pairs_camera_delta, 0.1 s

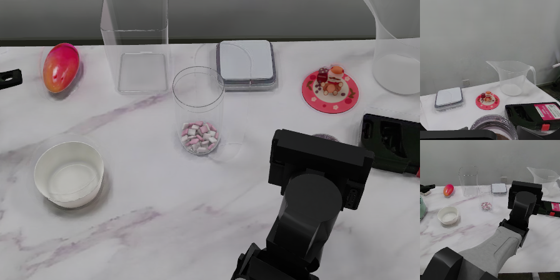R 153 19 745, 32 -73 61, 95 24 -21, 66. Camera 813, 0 -58 -81

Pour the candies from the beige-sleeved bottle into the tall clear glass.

position x=-2 y=+2 z=+1 rotation rx=+3.1 ry=-1.8 rz=+0.0 grip=-41
